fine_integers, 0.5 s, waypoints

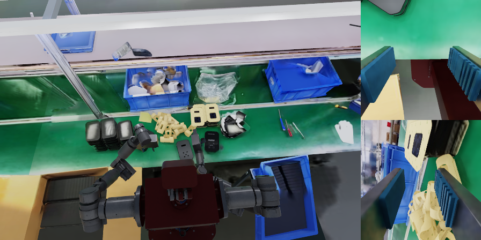R 454 -129 131, 93 -1 -36, -36 -22 -91, 30. L 357 174 152, -1 -1 -100, 0 -100 1, 56. Camera -112 2 1376, 47 -3 -88, -8 -100 -1
45378,-12851,13083,-16710,13394,-11497,3021,35682,17410,15187,31305,-78,-142,5613

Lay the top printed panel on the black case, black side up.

46613,-12323,13261,-12579,15818,-12128,3045,35847,17303,15321,31300,-135,-120,5640
